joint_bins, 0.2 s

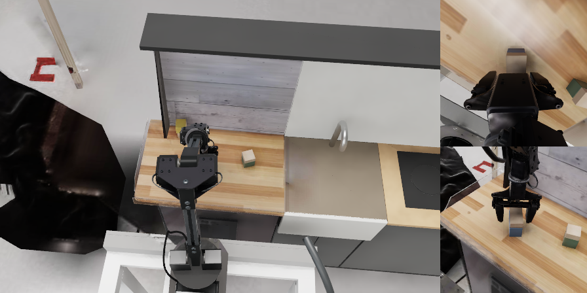R joints 4 11 34 -1 50 -34, 264 12 46, -6 -1 -100, 61 -79 -3, 50. Camera -239 -61 995, 51 3 -86, 6 -100 0

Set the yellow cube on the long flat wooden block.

128 116 120 134 146 128 247
